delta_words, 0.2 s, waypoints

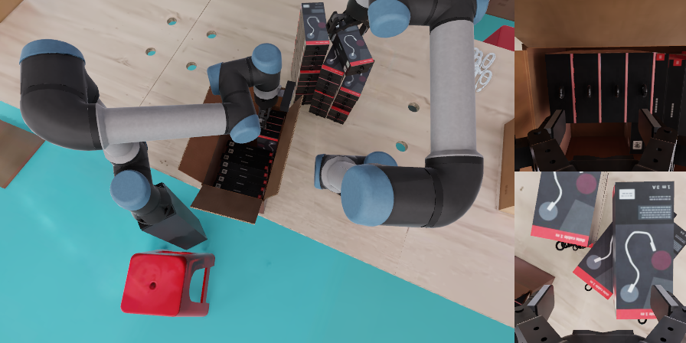R 256 687 678, -5 98 18, 97 1 22, 85. L 23 898 531, 1 100 0, -27 0 -96, 65. Camera 1122, -1 94 35, 100 1 0

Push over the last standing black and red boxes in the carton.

L left 2 down 22 tipaway 0
